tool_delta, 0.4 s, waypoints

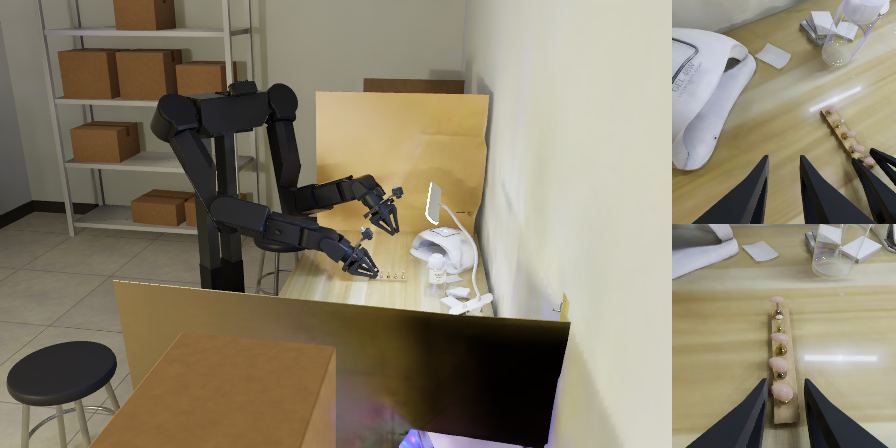R 115 774 1695, 82 56 -14, -17 0 -99, 28. L 179 675 1792, 54 75 -39, -58 0 -82, 23. Camera 797, 0 34 94, 100 0 0

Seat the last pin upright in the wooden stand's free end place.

R504497490500501500504 L500500500500500500501
